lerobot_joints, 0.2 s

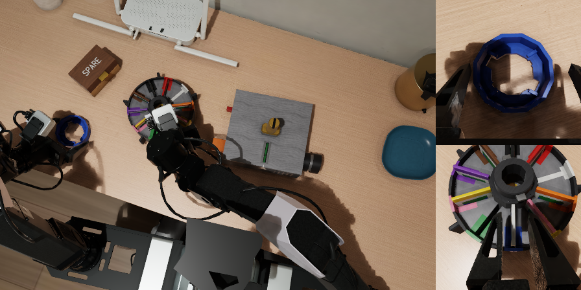R joints 67 136 -107 7 -27 14, 308 182 87, 64 48 -60, 59 -80 -1, 23. L joints 50 98 -22 -10 -50 62, 253 417 32, 68 -33 -65, -40 -91 4, 94. Camera 99 21 929, 22 5 -98, 21 -98 0
{"right_j1.pos": 67.2, "right_j2.pos": 136.4, "right_j3.pos": -106.8, "right_j4.pos": 6.7, "right_j5.pos": -27.5, "right_j6.pos": 14.3, "right_grip.pos": 24, "left_j1.pos": 49.9, "left_j2.pos": 98.3, "left_j3.pos": -21.9, "left_j4.pos": -9.8, "left_j5.pos": -49.6, "left_j6.pos": 61.9, "left_grip.pos": 100}

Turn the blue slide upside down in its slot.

{"right_j1.pos": 67.2, "right_j2.pos": 137.1, "right_j3.pos": -107.1, "right_j4.pos": 6.8, "right_j5.pos": -27.6, "right_j6.pos": 14.3, "right_grip.pos": 23, "left_j1.pos": 50.6, "left_j2.pos": 97.6, "left_j3.pos": -22.7, "left_j4.pos": -9.3, "left_j5.pos": -51.0, "left_j6.pos": 62.8, "left_grip.pos": 100}
